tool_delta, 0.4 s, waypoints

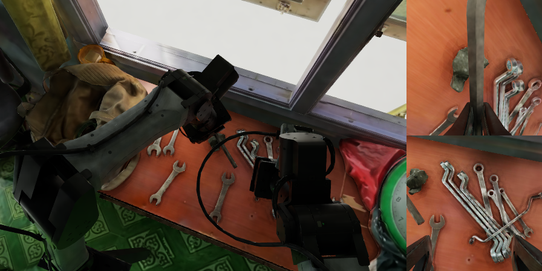R 150 564 138, 8 86 51, 99 1 -15, 66. L 23 657 259, 24 97 10, 84 -25 47, 9. Camera 767, 0 94 35, 100 0 0

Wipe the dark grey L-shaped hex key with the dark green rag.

R504460541501501497499 L530469456500498511491
